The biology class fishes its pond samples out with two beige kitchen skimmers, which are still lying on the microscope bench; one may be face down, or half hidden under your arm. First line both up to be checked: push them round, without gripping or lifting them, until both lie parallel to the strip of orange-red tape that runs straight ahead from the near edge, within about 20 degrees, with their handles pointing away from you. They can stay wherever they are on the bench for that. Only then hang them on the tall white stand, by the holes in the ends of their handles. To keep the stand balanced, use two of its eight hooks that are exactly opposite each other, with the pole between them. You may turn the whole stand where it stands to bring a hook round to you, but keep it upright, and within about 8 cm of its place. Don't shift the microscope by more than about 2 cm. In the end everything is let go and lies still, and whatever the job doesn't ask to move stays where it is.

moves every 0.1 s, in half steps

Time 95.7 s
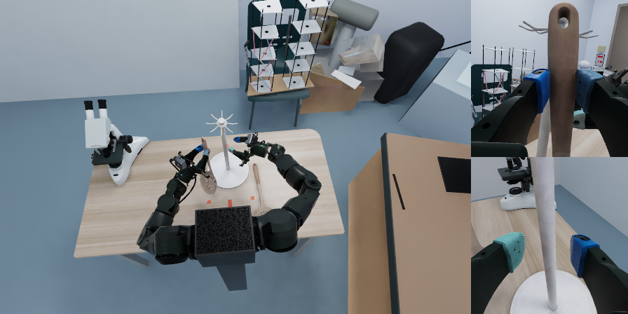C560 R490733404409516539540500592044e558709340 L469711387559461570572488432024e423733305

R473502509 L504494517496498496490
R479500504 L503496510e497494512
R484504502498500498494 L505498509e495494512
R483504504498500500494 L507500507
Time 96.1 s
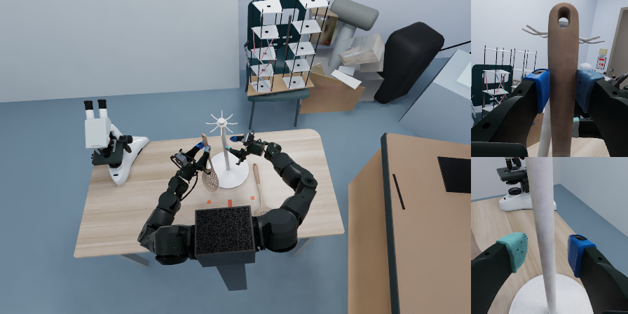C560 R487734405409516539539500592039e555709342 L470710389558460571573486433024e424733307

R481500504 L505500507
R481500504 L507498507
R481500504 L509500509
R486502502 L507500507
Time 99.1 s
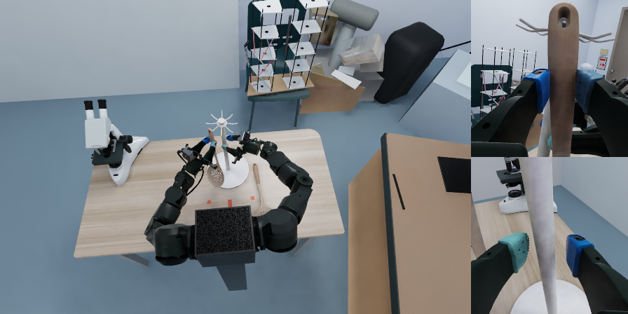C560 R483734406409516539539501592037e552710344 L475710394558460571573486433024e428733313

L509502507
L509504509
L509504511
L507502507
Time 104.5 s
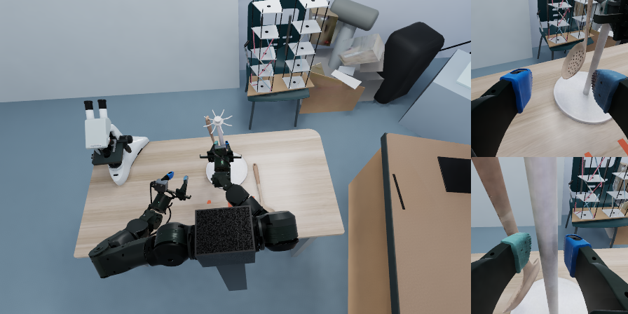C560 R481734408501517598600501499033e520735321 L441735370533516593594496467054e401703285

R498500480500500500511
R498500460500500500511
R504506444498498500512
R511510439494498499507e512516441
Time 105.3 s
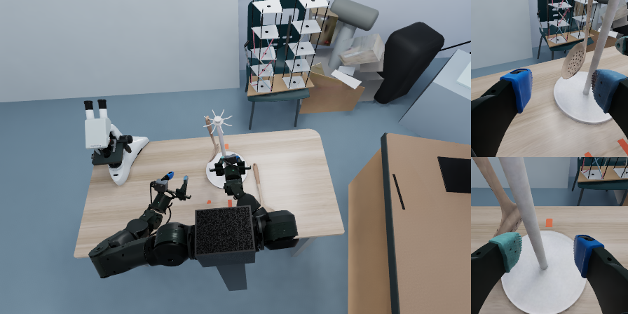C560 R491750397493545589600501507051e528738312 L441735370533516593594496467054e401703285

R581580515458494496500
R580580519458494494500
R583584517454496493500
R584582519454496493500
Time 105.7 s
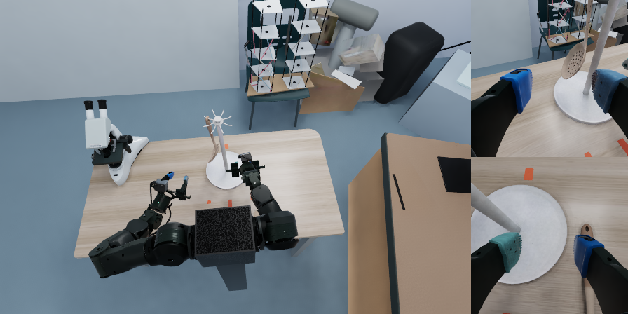C560 R505768399490571569599502513051e536736317 L441735370533516593594496467054e401703285

R577576516458496494500
R573570516463498492500
R555552512470500495500
R543538509478502496505
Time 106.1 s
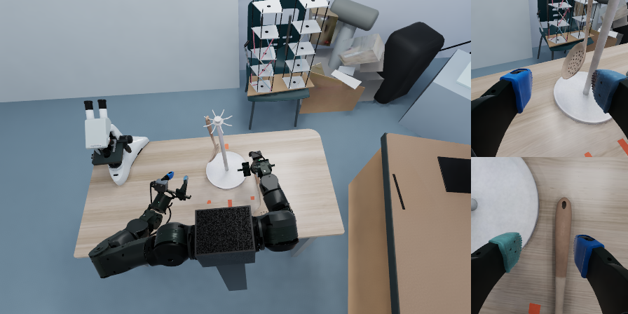C560 R517781401491586549599502515052e538733325 L441735370533516593594496467054e401703285

R523518507490500497505
R512504503
R506498503
R506498503
R506498503
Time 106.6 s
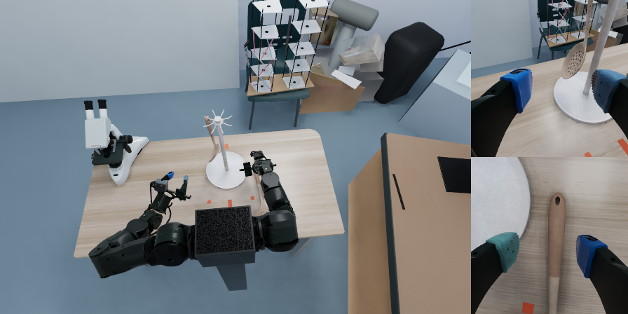C560 R518783401492588547599501515055e538732327 L441735370533516593594496467054e401703285

R506498503
R504498502
hold
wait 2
R502524498500502500494
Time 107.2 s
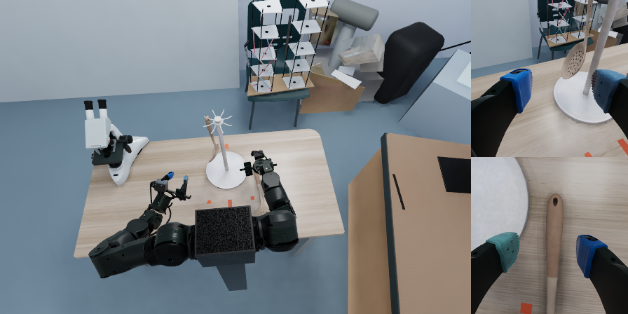C560 R519783402492588547599501514054e538732328 L441735370533516593594496467054e401703285

R504550498500502500494
R507572495496502500491
R500578496496500500494
R498564496
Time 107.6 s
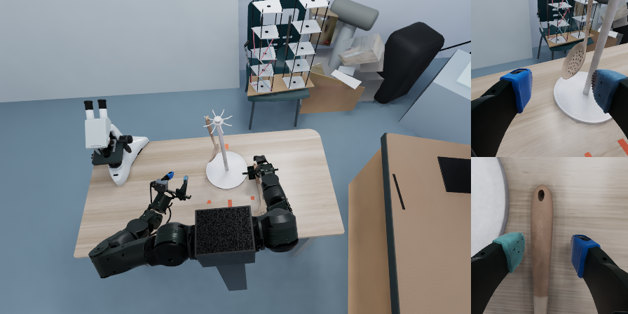C560 R522796402493588547599501512045e535730331 L441735370533516593594496467054e401703285

R497550494
R494528497
R494516495
R494506499500498500460
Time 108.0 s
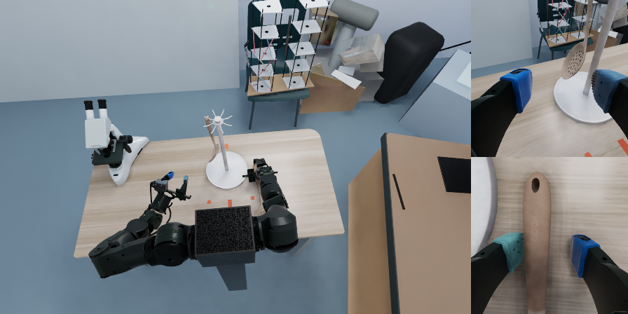C560 R522801402494588547599501512038e532728335 L441735370533516593594496467054e401703285

R494504497500498500460
R494504495500500500471
R494504495500500500478
R494504495500500500478
R494504495498498500478
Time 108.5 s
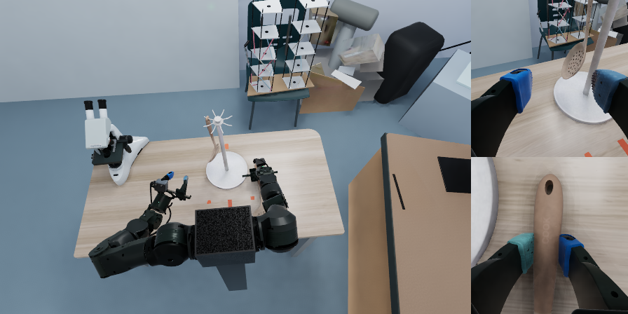C560 R522801402493588548599501512023e531728335 L441735370533516593594496467054e401703285

R494504495
R496502498
hold
hold
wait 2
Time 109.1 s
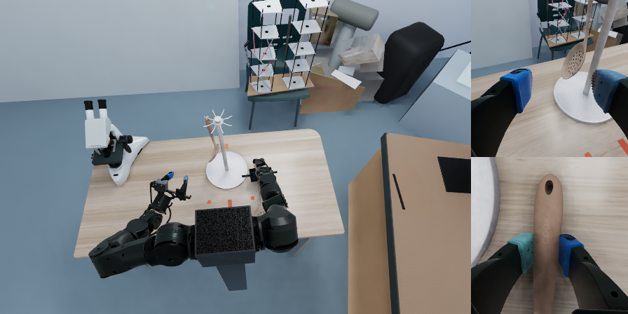C560 R521801402493588548599501513023e532728334 L441735370533516593594496467054e401703285

hold
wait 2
R498478500504498504490
R496456498509494507490
R500426504519492512490
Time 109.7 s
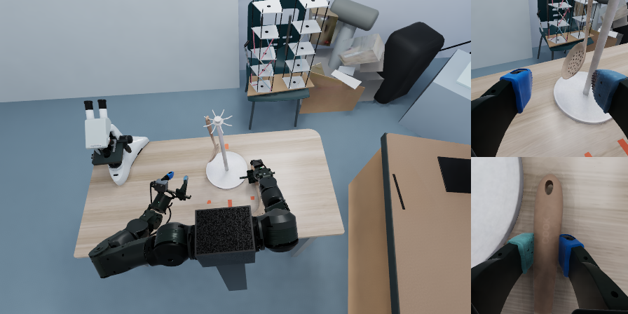C560 R518797400487587548598505518023e535731329 L441735370533516593594496467054e401703285

R511406511525490513490
R505400509530486517490
R502404500530484519490
R507410495530484519490
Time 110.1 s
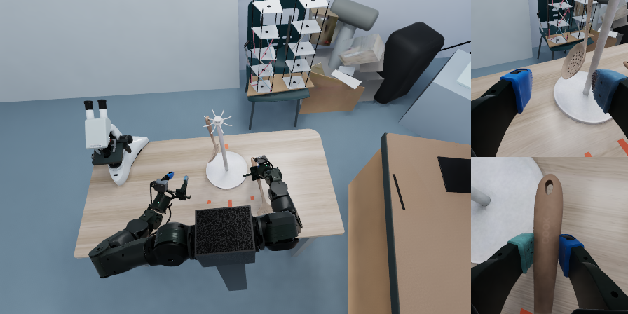C560 R517780399470574560594514530023e544734318 L441735370533516593594496467054e401703285

R507408495532484520490
R507408495532484520490
R505408494532482520490
R502410496532482520490
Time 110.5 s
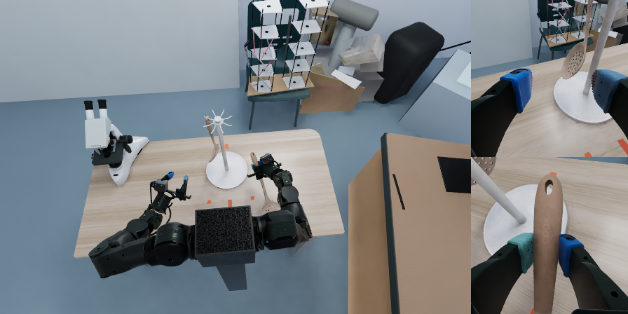C560 R516763397451554568586521546023e551733311 L441735370533516593594496467054e401703285

R502412496532484520490
R498416496532484522490
R496420496530484519490
R494422495530484519490
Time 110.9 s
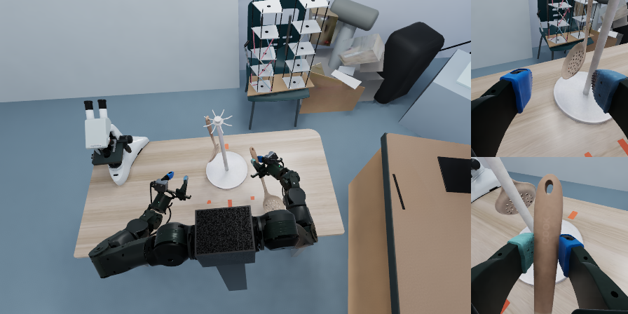C560 R514748395435531569576523561023e555731309 L441735370533516593594496467054e401703285

R492422497532482522490e536476506
R490426497530482521490e537474512
R488436497528482517490
R482434498530482519490
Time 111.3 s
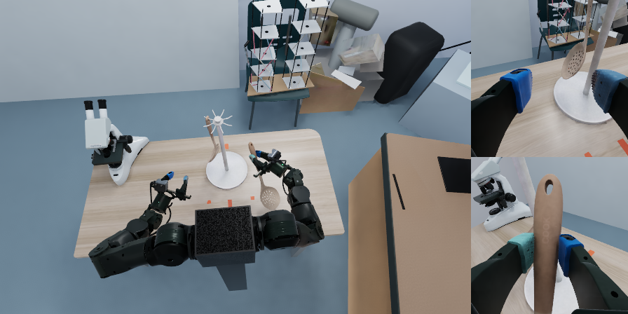C560 R511734393423504564563521575023e559728311 L441735370533516593594496467054e401703285

R482436500532484520490
R482438500530482519490
R484440498528482517490e537452548
R482440498530482517490
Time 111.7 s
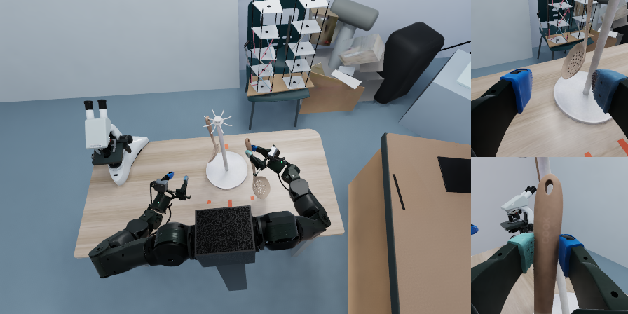C560 R507722392417479551550513586023e564722318 L441735370533516593594496467054e401703285

R480440500530482517490
R480440500530482519490
R484438498530482519490
R492462501519490510490
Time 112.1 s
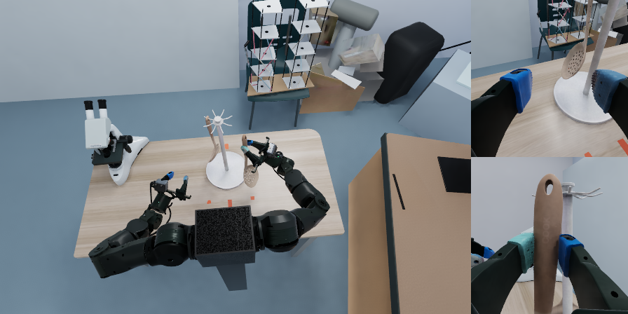C560 R502712390416459535537503593023e564717327 L441735370533516593594496467054e401703285

R500482504508498501490
R504490502
R504490502
R504490502
R504488502
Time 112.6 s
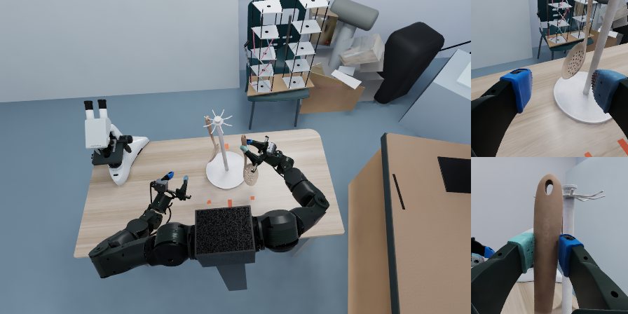C560 R502711391415459534536502593023e563717328 L441735370533516593594496467054e401703285

R504492500
R504494500
hold
hold
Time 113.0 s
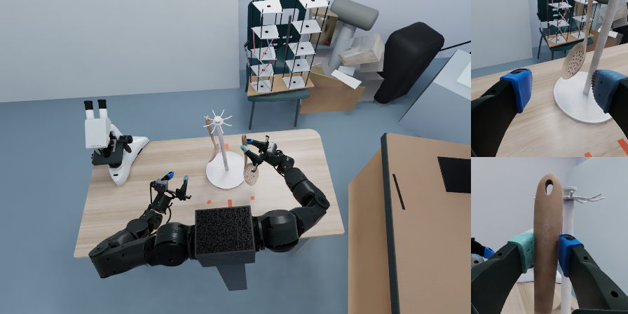C560 R502711391415459533536501593023e563716328 L441735370533516593594496467054e401703285

hold
hold
R494498519
R488498535
R490498535
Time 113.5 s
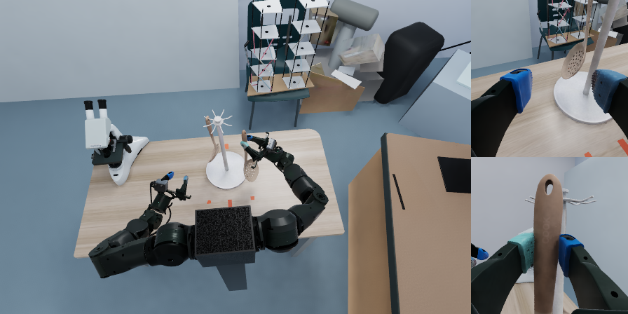C560 R502710395415459534537500593023e562714332 L441735370533516593594496467054e401703285

R483500524
R486500523
R486498519
R488498515
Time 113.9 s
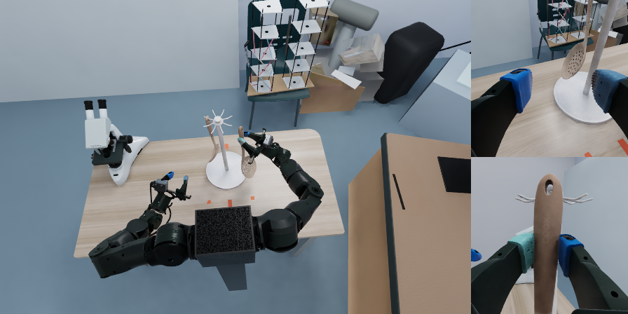C560 R500710398415459534537500593023e560713336 L441735370533516593594496467054e401703285

R489498509e494486517
R487498507e496484516
R483500504
R487498509
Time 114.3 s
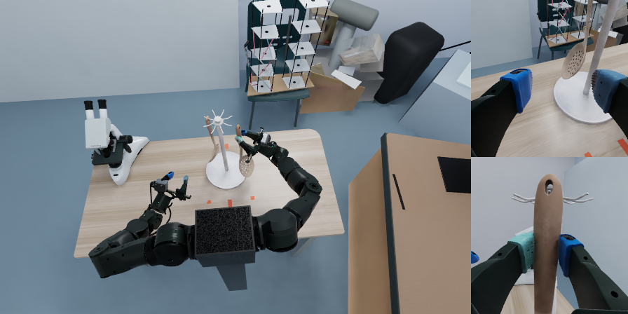C560 R497709400415459534537500593023e559711338 L441735370533516593594496467054e401703285

R489498505
R494500501
hold
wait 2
R494502501
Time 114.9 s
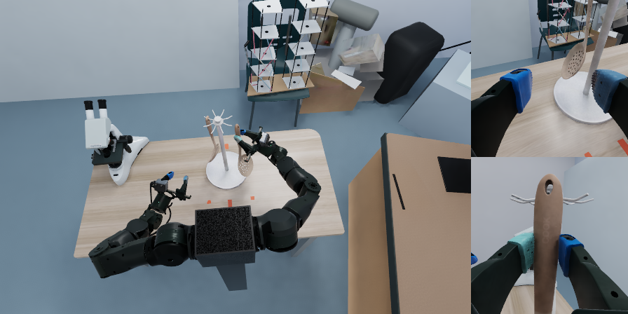C560 R496709400415459534537500593023e558711339 L441735370533516593594496467054e401703285

R490500503
R488500503
R488500503
R492500501
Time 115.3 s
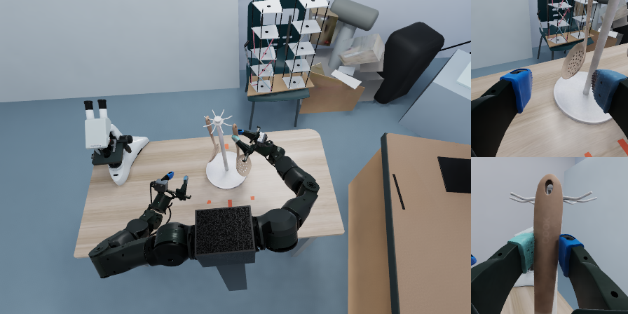C560 R494709401415459534537500593023e557711339 L441735370533516593594496467054e401703285

Re501490506
Re502490504
hold
hold
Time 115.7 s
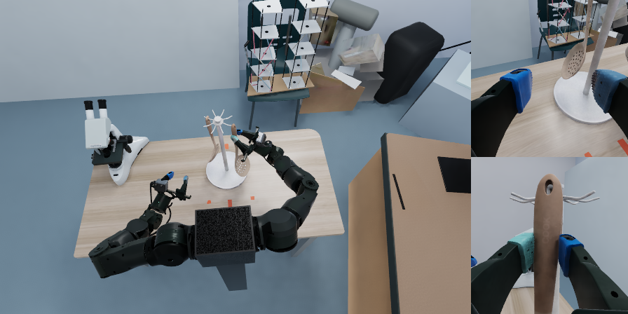C560 R493709401415459533536501593023e556711340 L441735370533516593594496467054e401703285

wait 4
R500500502
R494498503
R489496505
R485500504
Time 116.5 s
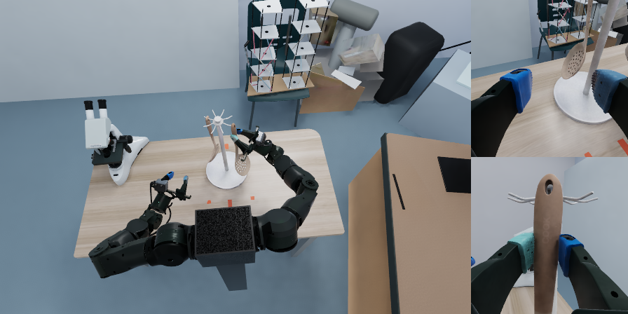C560 R492709401415459534537500593023e556710341 L441735370533516593594496467054e401703285

R483500506
R485500504
R487502505
R485504506
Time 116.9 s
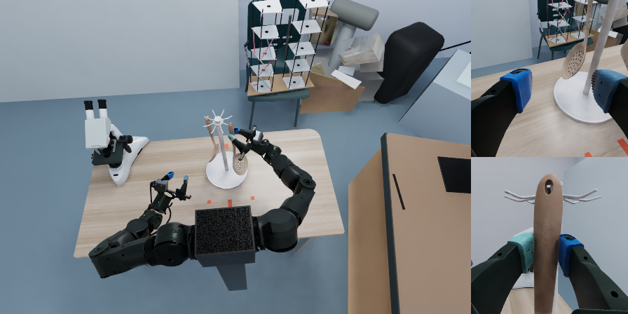C560 R490709402415459534537501593023e554711342 L441735370533516593594496467054e401703285

R485502506
R487500505
R494500503
hold
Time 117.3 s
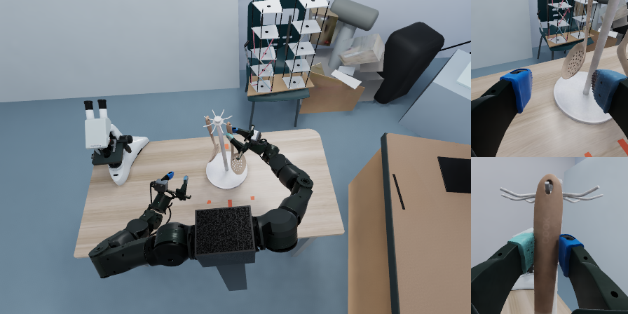C560 R488709403415459534537501593023e552711343 L441735370533516593594496467054e401703285

hold
hold
R500504502506498499490
R502506504513498495490
R502504504506498497514
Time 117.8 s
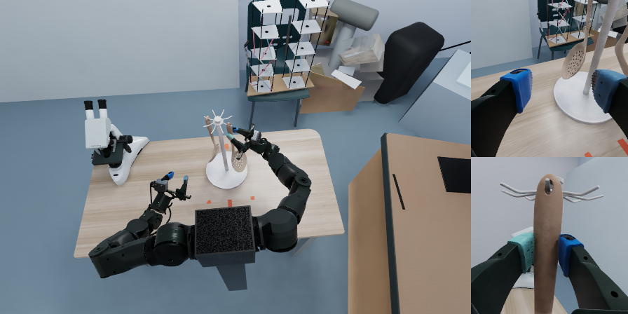C560 R489710404414459531536495593024e551711344 L441735370533516593594496467054e401703285

R500500502500498500505
hold
hold
R498504500
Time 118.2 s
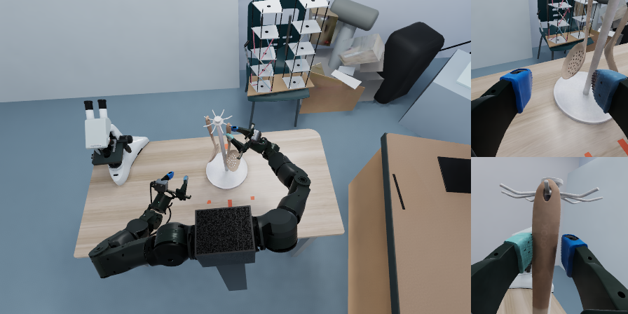C560 R489710404414458531536495593028e550711344 L441735370533516593594496467054e401703285

R498504500
hold
R511504495500500498518
R521504492500500498518
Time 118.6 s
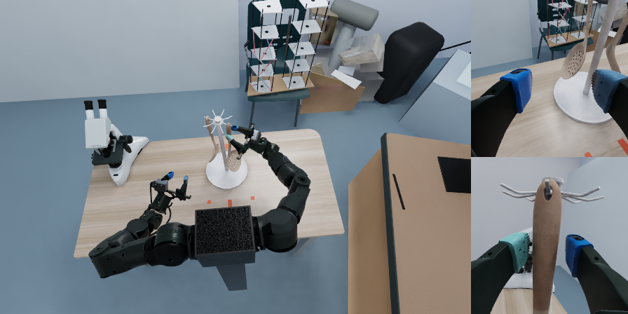C560 R489709403414458530535495593040e551711343 L441735370533516593594496467054e401703285

R548508481500502500518
R573516474498502498510
R578530466493506491506
R572536463489510489500
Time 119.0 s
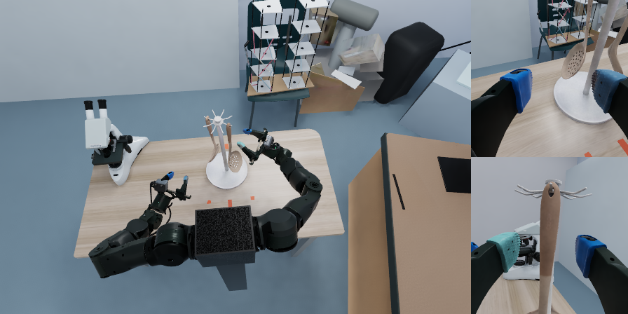C560 R502713398414461533538496593054e560709338 L441735370533516593594496467054e401703285

R556534468491508489500
R543528474493506491500
R520514486496504496500
R507506495
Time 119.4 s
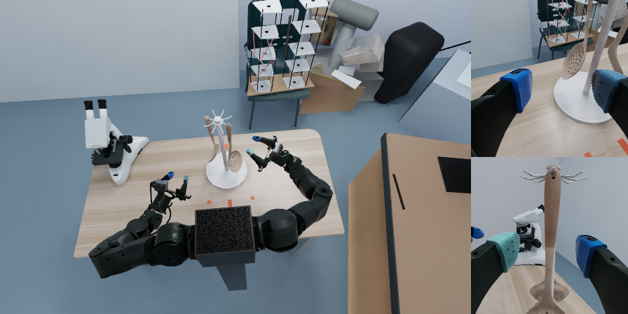C560 R509717394414467538541498591055e566708332 L441735370533516593594496467054e401703285

R500500498
hold
hold
hold
hold
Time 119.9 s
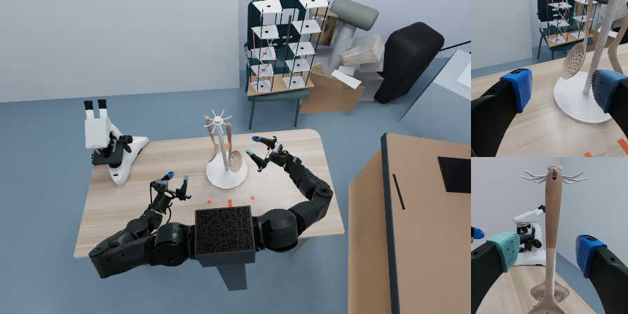C560 R509717394414467538541498591055e567708332 L441735370533516593594496467054e401703285

hold
hold
hold
hold
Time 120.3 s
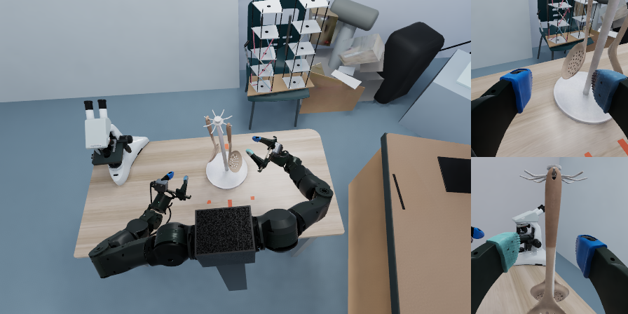C560 R509717394414467538541498591055e567708332 L441735370533516593594496467054e401703285

hold
hold
hold
hold
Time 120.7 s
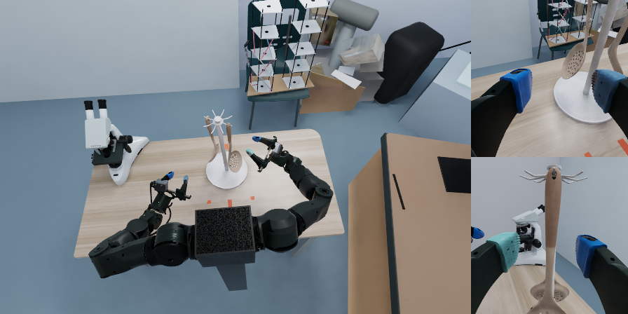C560 R509717394414467538541498591055e567708332 L441735370533516593594496467054e401703285

hold
hold
hold
hold
